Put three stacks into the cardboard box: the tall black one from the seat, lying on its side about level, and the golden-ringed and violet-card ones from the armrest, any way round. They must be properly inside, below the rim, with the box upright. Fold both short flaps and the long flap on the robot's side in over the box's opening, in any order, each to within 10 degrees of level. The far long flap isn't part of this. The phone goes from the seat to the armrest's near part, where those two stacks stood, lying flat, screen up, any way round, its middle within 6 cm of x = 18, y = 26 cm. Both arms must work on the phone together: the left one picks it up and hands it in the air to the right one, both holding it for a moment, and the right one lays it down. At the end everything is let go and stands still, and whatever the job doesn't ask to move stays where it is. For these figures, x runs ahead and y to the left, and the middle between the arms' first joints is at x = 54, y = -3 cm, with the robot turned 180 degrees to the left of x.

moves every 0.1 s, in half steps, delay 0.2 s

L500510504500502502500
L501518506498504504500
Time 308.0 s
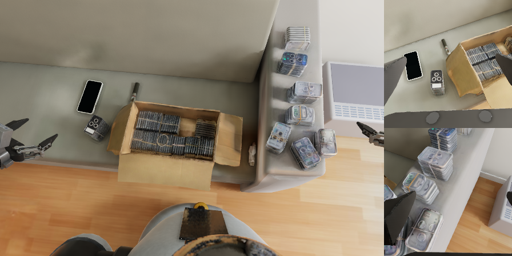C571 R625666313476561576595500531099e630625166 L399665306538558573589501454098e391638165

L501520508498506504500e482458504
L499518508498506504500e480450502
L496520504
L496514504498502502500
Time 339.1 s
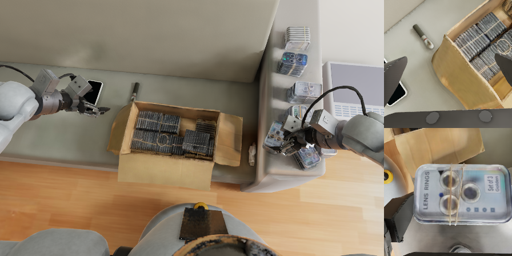C571 R567703310458587525546496589092e640586229 L423698340542582539569499428097e364611229

hold
hold
R473508511
R446514521500498502490
R432516525500494502490
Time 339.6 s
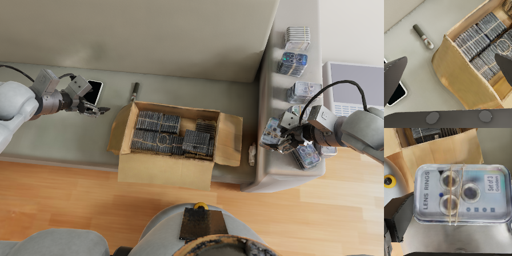C571 R563698311458587526545496589092e639584229 L423698340542582539569499428097e364611229

R459510516
R458510518500496502490
R444514525
R432514529500494502490
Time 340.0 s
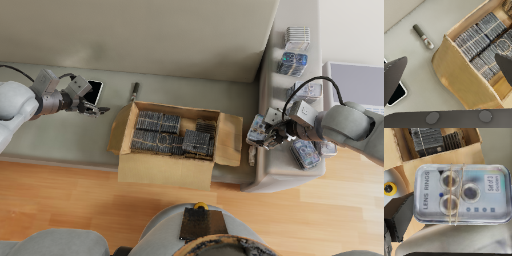C571 R553701314456587524543496590092e634582242 L423698340542582539569499428097e364611229

R458508518
R458510520
R444516523500498502490
R430516525500494504490
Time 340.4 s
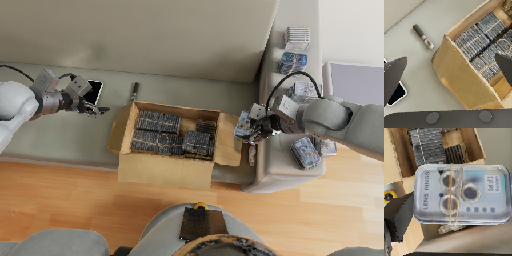C571 R543704319455586523541497591092e629582254 L423698340542582539569499428097e364611229

R458510518
R458510518
R444516521500498502490
R430518523500494504490
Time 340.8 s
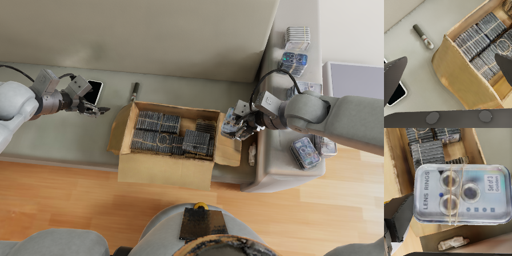C571 R532706323453586522539498592092e623584264 L423698340542582539569499428097e364611229

R460512518
R460512518
R444516521500498502490
R427520519500494502490
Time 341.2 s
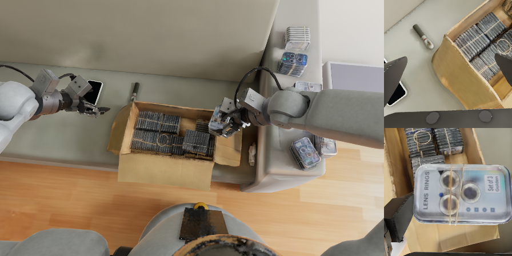C571 R522710326451585521537498593092e616587273 L423698340542582539569499428097e364611229

R457512514
R457512514502498502490
R443520518502498504490
R427524513500496504490
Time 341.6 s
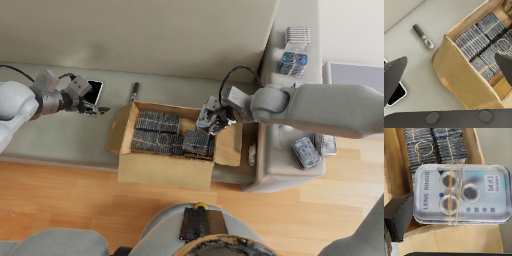C571 R511713329450584520535498594092e608590281 L423698340542582539569499428097e364611229

R457516510
R459516508500498502490
R446526505500498502490
R430532499500496504490
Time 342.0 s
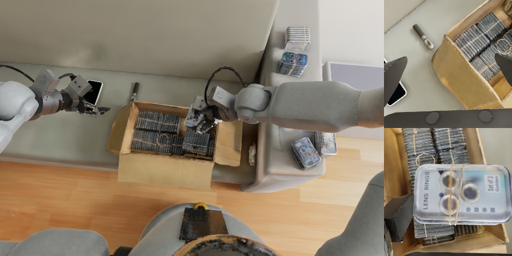C571 R500717332449584519533499594092e601595287 L423698340542582539569499428097e364611229

R458520498
R465526495500498502490
R457538490500498502490
R444546481500496504490
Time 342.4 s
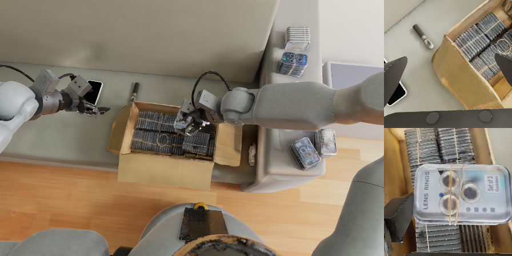C571 R490723331447583518531499595092e593601292 L423698340542582539569499428097e364611229

R452552483500496504490
R463558490500496502490
R467564489500496502490e477568508
R481542494e492552501
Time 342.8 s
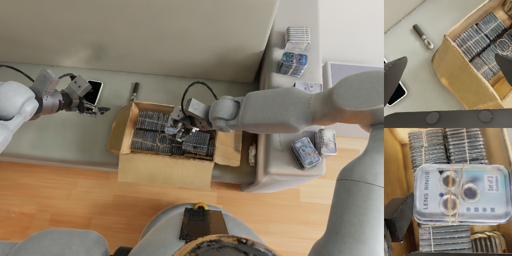C571 R481732328445582517529499596092e587609295 L423698340542582539569499428097e364611229

R488544497
R488556503500498502490
R488574497
R498550498
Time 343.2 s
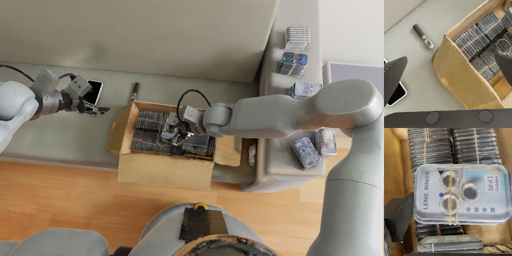C571 R477742327444581516527499596092e583618296 L423698340542582539569499428097e364611229

R500522500
R500510502
R500512500
R500510498
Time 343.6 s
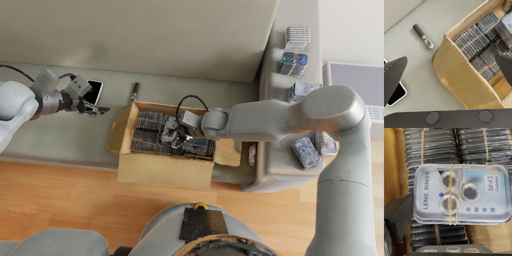C571 R476750326444581516527500596092e580625296 L423698340542582539569499428097e364611229

R500506500500500502514
R498502500500500502507
R500502498500500500506
hold
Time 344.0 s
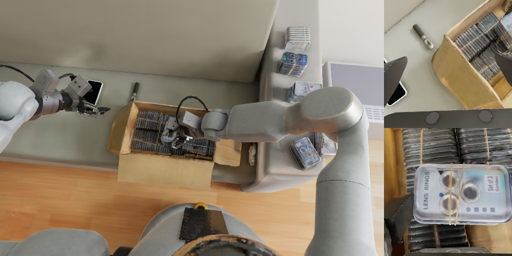C571 R475752326443581516527500596093e580626296 L423698340542582539569499428097e364611229

hold
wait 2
R510492499
R516482496
R528462495
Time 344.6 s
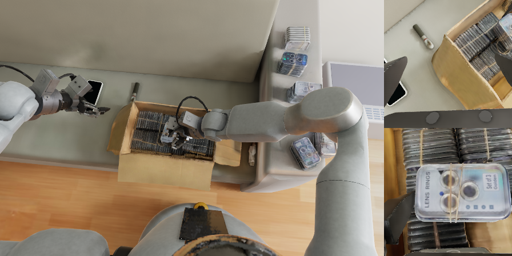C571 R475752326443580516527500596097e580625296 L423698340542582539569499428097e364611229

R535448491
R561440484500486498500
R580438478497474494500
R593438485499470494500
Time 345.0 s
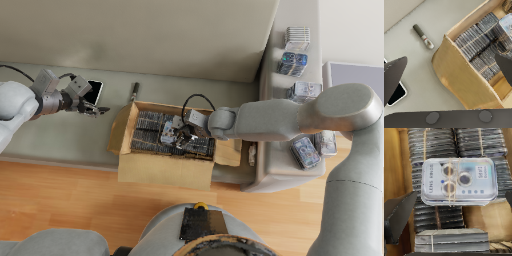C571 R482744324443581514525500597097e587619295 L423698340542582539569499428097e364611229

R591436485499470494500
R593438481497472494500
R589436483499470494500
R591438485499470494500
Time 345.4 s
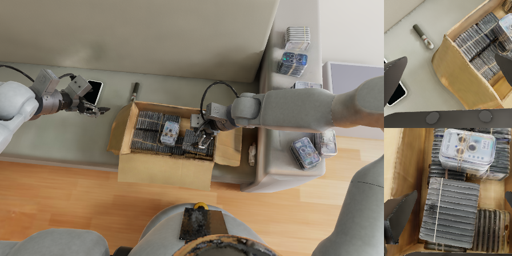C571 R500732320445583501503501600097e597603291 L423698340542582539569499428097e364611229

R591438485499472494500
R591438485499472494500
R591436483499470494500
R591436485499470494500
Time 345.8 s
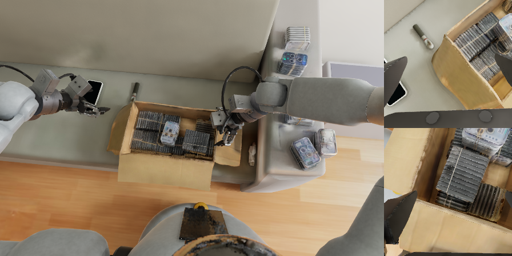C571 R518719316449585488481503598097e604589284 L423698340542582539569499428097e364611229

R591438487499472494500
R554462497500486496500
R517488504
hold
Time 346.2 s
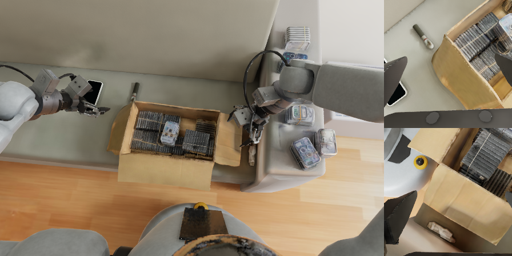C571 R535707312456587477462505592097e609580277 L423698340542582539569499428097e364611229

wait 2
R532492503e509490487
R611470507502500498500e536472452
R701444505504504496500e567458407
R751432480504506496500e582458374
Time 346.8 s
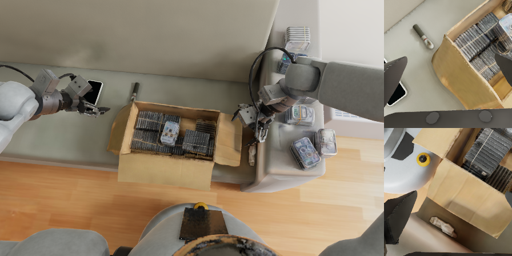C571 R541705311457587476460506591097e611578273 L423698340542582539569499428097e364611229

R746438444502504500500e579472366
R700456426500502502500e563490383
R625478442e539500424
R550492477e515502468
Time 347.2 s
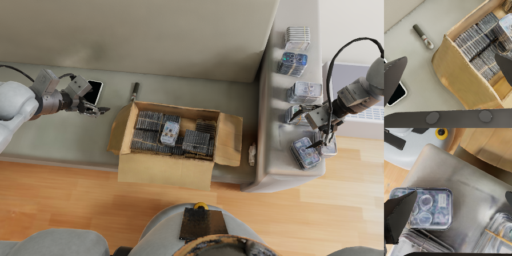C571 R587693304457587477461505592097e625571252 L423698340542582539569499428097e364611229

R510496497
hold
hold
hold
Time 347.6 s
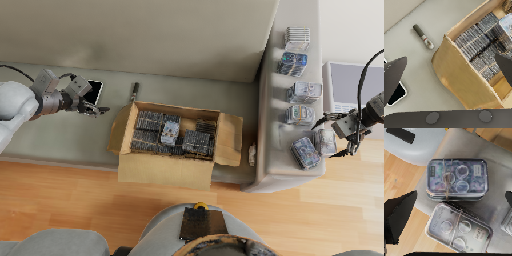C571 R598692298457587477461505592097e629571243 L423698340542582539569499428097e364611229

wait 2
R492516497
R487530491
R485534487498502500500
R487530489e520530494
R489524491e521534488
R487518495
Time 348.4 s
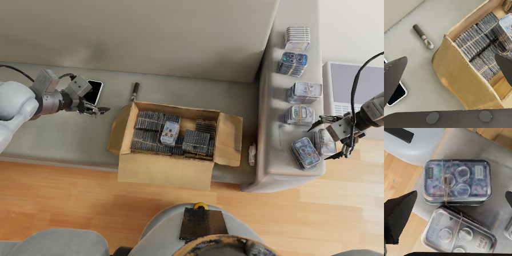C571 R596696297458588478462505592097e630573244 L423698340542582539569499428097e364611229

R490514497
R494514497
R493514495e511520493
R491514495e513522493
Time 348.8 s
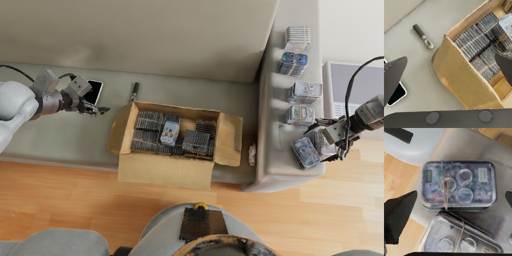C571 R595700296457588478462505592097e632577243 L423698340542582539569499428097e364611229

R490512497
R494506499
hold
hold
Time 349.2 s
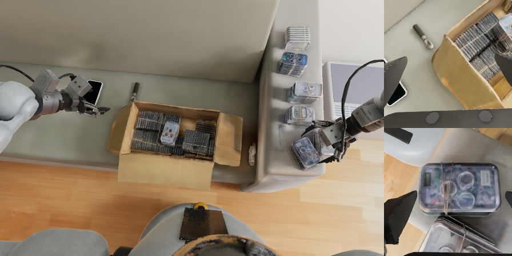C571 R594702296457587477462505592097e634580242 L423698340542582539569499428097e364611229

hold
R498506498
R498508498
R496510496
R496510496
R493510495e508516495
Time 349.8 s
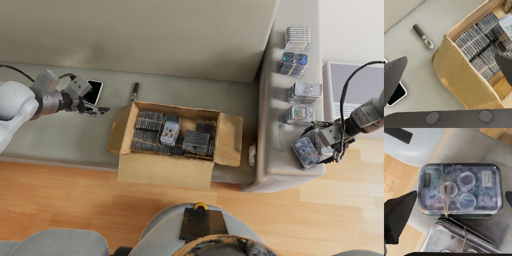C571 R593703296457588478462505592097e634580242 L423698340542582539569499428097e364611229

R494512497e510518495
R492512497
R494512497
R496508496500500502460
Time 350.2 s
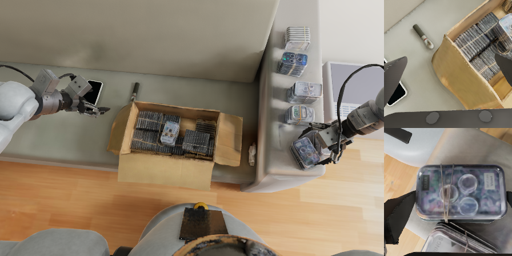C571 R592705295457588477462505592097e635582242 L423698340542582539569499428097e364611229

R498504498498500500460
R498500500500500500460
R500500498500500500460
R500502498500502500460
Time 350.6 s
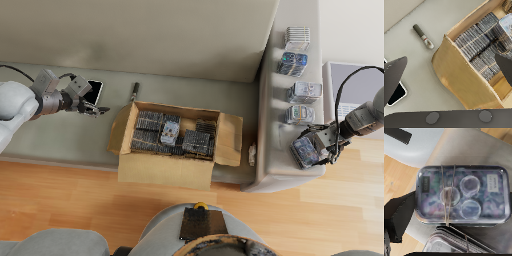C571 R591706295457587477462505592093e635583242 L423698340542582539569499428097e364611229

R496496500
R490492501
R488490501
R486490501
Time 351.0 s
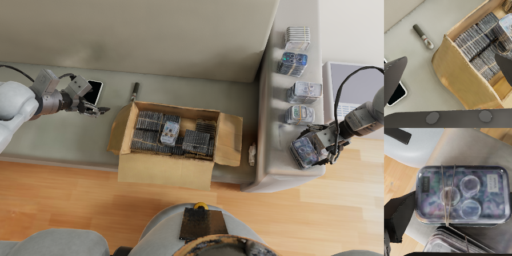C571 R591706295457587478462505593093e635583242 L423698340542582539569499428097e364611229

R470458501
R454428500
R431422513502514504490
R416432520503530508490
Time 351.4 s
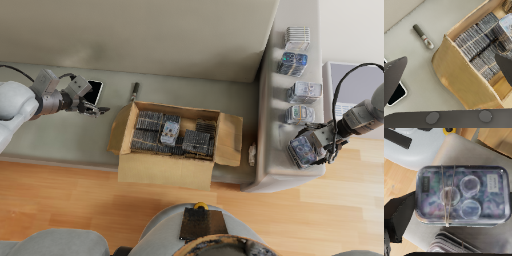C571 R587700294457587477463506593093e635581240 L423698340542582539569499428097e364611229

R445462511503520506490
R482488500
hold
hold
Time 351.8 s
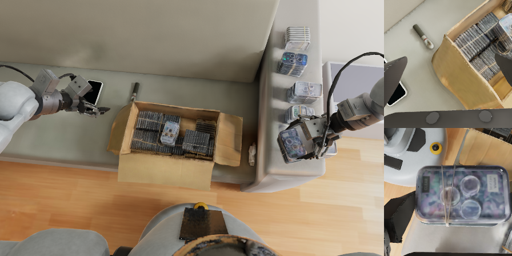C571 R574689297452586484475504597093e634577236 L423698340542582539569499428097e364611229

hold
R497500508e497498506
R483504530502506500490e490494523
R464508562506512497490e479490548
R442516586510514497490e467488572
R418524606510516499490e455494593
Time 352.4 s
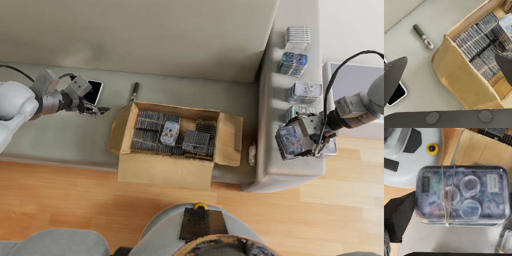C571 R572690301451586487479502598093e633576239 L423698340542582539569499428097e364611229

R393536615510518499490e444508612
R365550620512518501490e432524623
R334562610511518505490e420542630
R310572591507518507490e410562629
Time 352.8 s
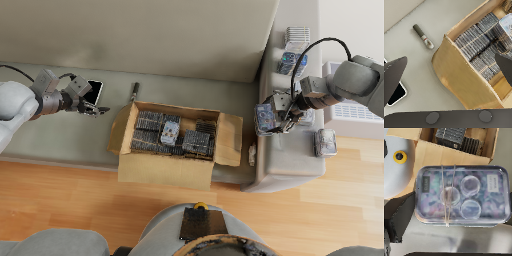C571 R554696324451587502493494600093e623577258 L423698340542582539569499428097e364611229

R289580565505518508490e401582620
R276582534501518510490e396596607
R275578502497516512490e394606589
R283570477493516513490e394612570
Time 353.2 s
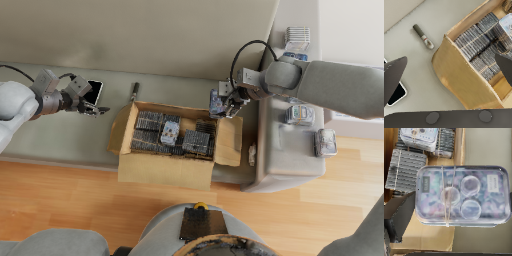C571 R515710342449585514509489599093e605589282 L423698340542582539569499428097e364611229

R301560455491514513490e402608550
R322548443489512511490e411600535
R356534442489512507490e424584519
R393520454491510507490e445562509
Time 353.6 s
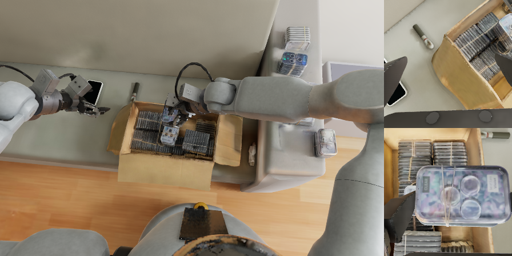C571 R474724337445582517521494598093e585609296 L423698340542582539569499428097e364611229

R437510470494504505490e466536503
R477504490e488516501
R492498501
R496498502
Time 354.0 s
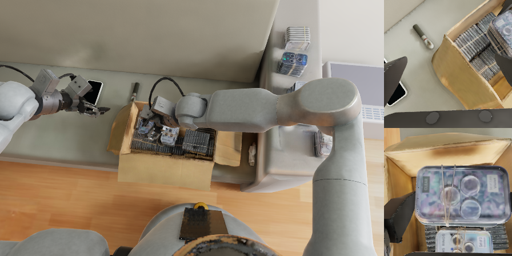C571 R456729329443581515526500597093e574620298 L423698340542582539569499428097e364611229

hold
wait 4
R498530500
R498560500
R502564496
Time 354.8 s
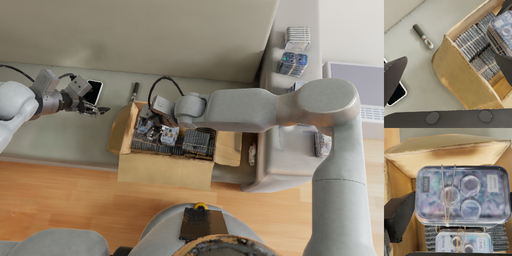C571 R455729329443581516526500597093e574622298 L423698340542582539569499428097e364611229

R504566498
R502568500
R504564496
R502542498
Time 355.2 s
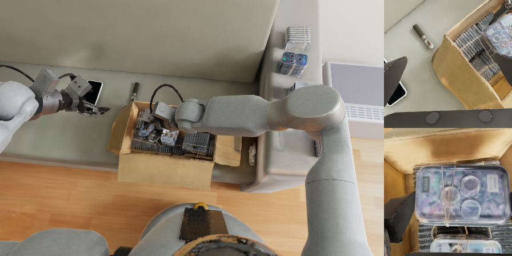C571 R455741329443580516526500597093e571629298 L423698340542582539569499428097e364611229

R500526502
R500518502
R502514498e488498501
R500508498500500500514e490494503
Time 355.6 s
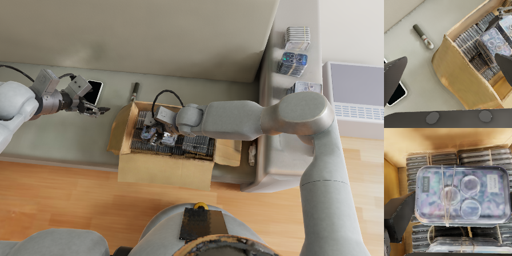C571 R455749329443581516526500596093e568634297 L423698340542582539569499428097e364611229

R500502500500500500506
R500498504502500500505
hold
hold
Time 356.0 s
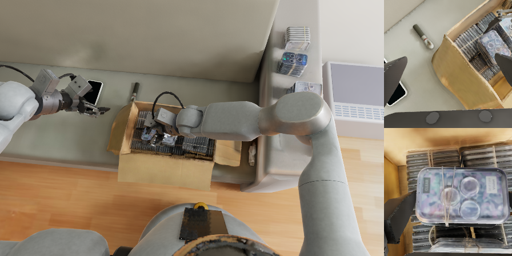C571 R455751329443581515526500596096e567634297 L423698340542582539569499428097e364611229

hold
hold
R508490497
R514482495
R527464493
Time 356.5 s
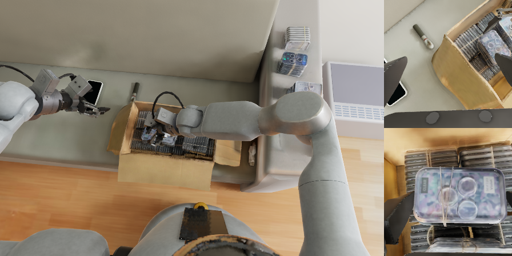C571 R455750329443581516526499597097e568633297 L423698340542582539569499428097e364611229

R537450490
R547428491498494502500
R554416493498486504500
R560410498500484504500
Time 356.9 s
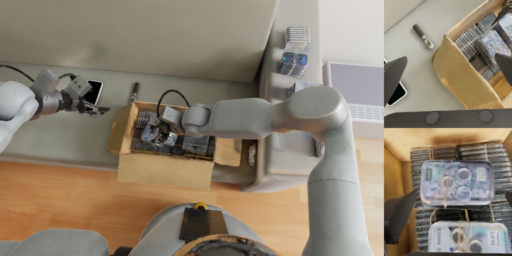C571 R462742327443581515525500597097e575626297 L423698340542582539569499428097e364611229

R560412498500484504500
R560414496500484502500
R562414498502484502500
R560412498502484504500
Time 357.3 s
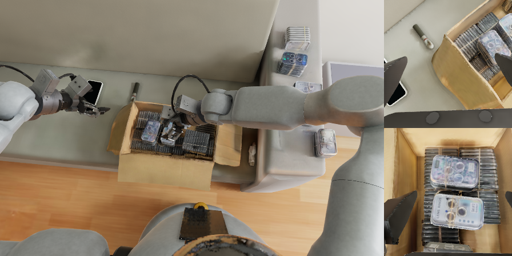C571 R473725327439579508514501599097e588612295 L423698340542582539569499428097e364611229

R562414496500484504500
R562414498500484504500
R562414500500484504500
R562414500500488502500
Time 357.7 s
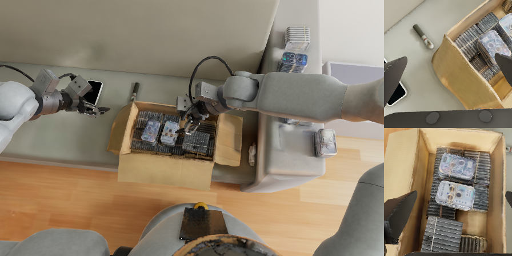C571 R485707326437577501501500600097e599598289 L423698340542582539569499428097e364611229

R562414502502490502500
R536448501502494502500
R512484503
R500502496
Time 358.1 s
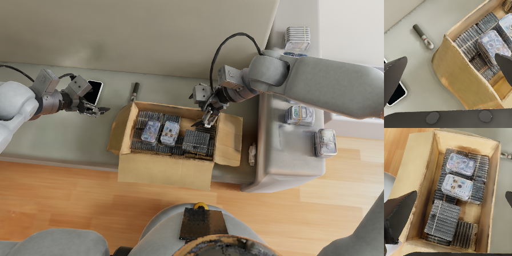C571 R497690326436576496493499600097e608589281 L423698340542582539569499428097e364611229

hold
hold
L493508507500496500500e500506502
L474528527500488496500e501522510
L446558547497478492500e502542522
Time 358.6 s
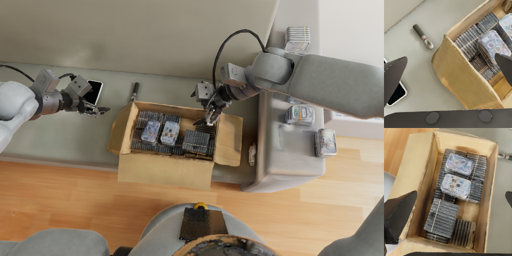C571 R498689326435576496492499600097e609588280 L423698341542582539569499428097e364612230

L418586566497468492500e505558532
L401612574497462494500e510570541
L390638567494458497500e515576549
L387654557492458499500e522576558
